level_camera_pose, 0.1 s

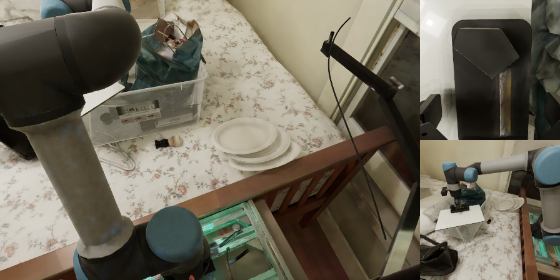R -432 615 760, -1 100 -8, 60 7 80, 85. Camera 881, 0 80 59, 100 0 0
R392654440499600492560507580085

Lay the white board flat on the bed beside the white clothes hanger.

R392655440500600492560507579045
